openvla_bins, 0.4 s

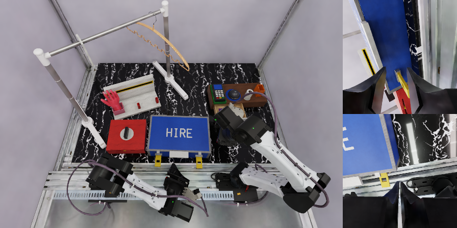R 216 118 807, 1 12 99, 97 25 -4, 0. L 11 258 864, 34 -46 82, -20 82 54, 32. Camera 947, 0 -50 -86

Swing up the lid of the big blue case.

128 128 128 128 128 128 0 127 126 128 128 128 127 95
